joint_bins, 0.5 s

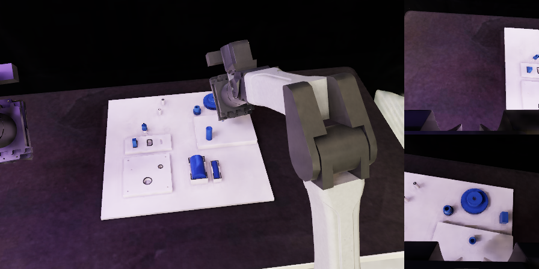R joints 4 119 88 -16 0 0, 520 -209 65, 67 5 -74, 8 -100 0, 29. L joints -4 87 78 -41 -3 -3, 377 227 192, 64 0 -77, 0 -100 0, 25. Camera -128 -10 731, 67 -14 -73, -21 -98 -1

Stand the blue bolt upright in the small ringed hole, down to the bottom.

129 147 149 127 128 129 100 128 128 128 128 128 128 86
